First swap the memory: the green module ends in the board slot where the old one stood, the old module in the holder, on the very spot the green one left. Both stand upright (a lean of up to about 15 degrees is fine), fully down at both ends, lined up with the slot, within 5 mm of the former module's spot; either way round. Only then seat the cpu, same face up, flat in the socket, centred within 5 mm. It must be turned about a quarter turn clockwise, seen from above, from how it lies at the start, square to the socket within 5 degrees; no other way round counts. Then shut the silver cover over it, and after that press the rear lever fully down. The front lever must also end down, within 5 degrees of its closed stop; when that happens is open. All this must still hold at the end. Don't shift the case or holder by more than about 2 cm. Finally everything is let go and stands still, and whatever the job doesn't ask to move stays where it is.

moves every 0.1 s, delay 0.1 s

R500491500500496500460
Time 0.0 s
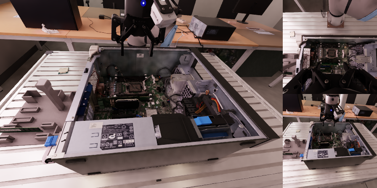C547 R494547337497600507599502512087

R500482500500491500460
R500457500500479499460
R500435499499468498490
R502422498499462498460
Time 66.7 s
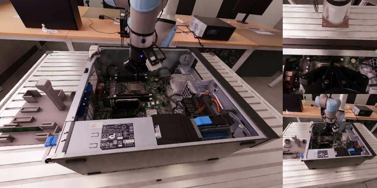C547 R496581353498599514599500513001

R494431451489500499540
R495430455489500499540
R498439466491500499540
R499449477493500499540
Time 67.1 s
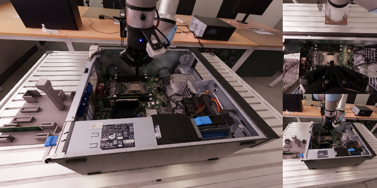C547 R495565341499600505599500513012

R500461485495500499540
R500472491496500499540
R500481495497500500540
R500488497498500500540
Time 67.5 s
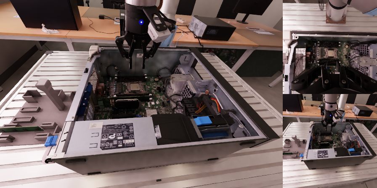C547 R495557338500600501599500513045

R500493498499500500538
R500496499500500500525
R500497499500500500511
R500498500500500500507
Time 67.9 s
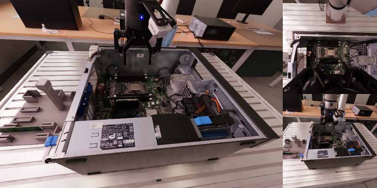C547 R495555338500600500599500513086

hold
hold
hold
hold
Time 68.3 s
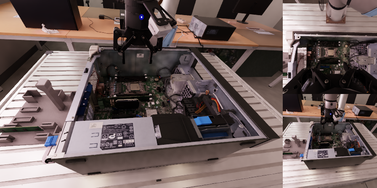C547 R495555338500600500599500513088

hold
hold
hold
hold
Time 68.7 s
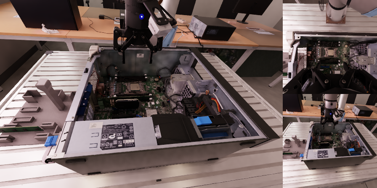C547 R495554338500600500599500513088

hold
hold
hold
hold
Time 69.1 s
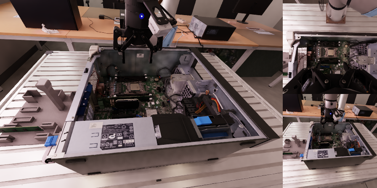C547 R495554338500600500599500513088

hold
hold
hold
hold
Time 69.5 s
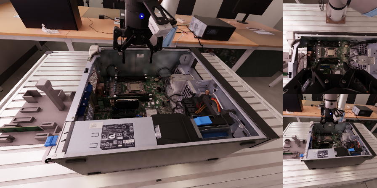C547 R495554338500600500599500513088

done
